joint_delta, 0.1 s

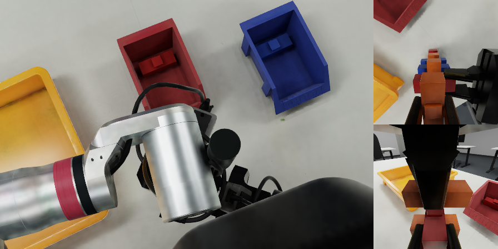R joints 3 -27 34 -103 33 -16 -54, 234 -17 120, 64 75 -19, 76 -65 0, 26. L joints -83 34 -71 -111 65 92 36, 253 7 172, 0 0 -100, -66 -75 0, 26. Camera 173 24 1000, 19 -7 -98, -35 -94 0

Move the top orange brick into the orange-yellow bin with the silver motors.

R500500500500500500500486 L501503501499502499500481
